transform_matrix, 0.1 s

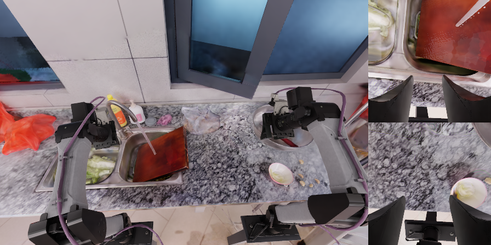R 291 -320 263, 48 8 -87, 2 -100 -8, 60. L 305 362 243, 58 0 -82, 15 -98 11, 40. Camera -88 65 802, 66 -3 -75, -5 -100 -1
right matrix: 0.876 0.021 0.482 0.291 -0.020 -0.997 0.080 -0.320 0.482 -0.080 -0.872 0.263; gripper: 0.060
left matrix: 0.802 0.153 0.577 0.305 0.187 -0.982 0.001 0.362 0.567 0.107 -0.817 0.243; gripper: 0.040

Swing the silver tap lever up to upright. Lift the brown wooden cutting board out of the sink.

right matrix: 0.848 -0.021 0.529 0.295 -0.169 -0.958 0.232 -0.256 0.502 -0.286 -0.816 0.226
left matrix: 0.581 0.398 0.709 0.327 0.555 -0.832 0.012 0.355 0.595 0.387 -0.705 0.188; gripper: 0.000
